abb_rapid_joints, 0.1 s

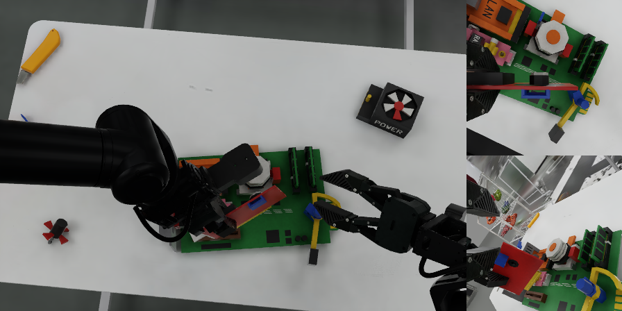R joints 15 -29 2 -118 -165 11 -54, 377 -91 234, 39 81 -44, -83 11 -54, 41. L joints -96 40 -125 -115 105 39 20, 336 76 133, 7 -30 -95, -83 -54 11, 19. Camera 128 38 1158, 31 3 -95, 10 -99 0
T_ROB_R: MoveAbsJ [15.4,-29.4,2.4,-118.5,-164.8,10.7,-53.9], vmax, fine, tool0;
T_ROB_R: g_MoveTo 40.5;
T_ROB_L: MoveAbsJ [-96.0,39.5,-124.8,-114.6,105.2,38.7,19.8], vmax, fine, tool0;
T_ROB_L: g_MoveTo 19.1;

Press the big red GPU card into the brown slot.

T_ROB_R: MoveAbsJ [15.4,-26.5,0.9,-118.1,-163.4,11.7,-56.5], vmax, fine, tool0;
T_ROB_R: g_MoveTo 42.1;
T_ROB_L: MoveAbsJ [-98.8,35.9,-125.8,-113.6,102.0,44.7,16.2], vmax, fine, tool0;
T_ROB_L: g_MoveTo 6.3;
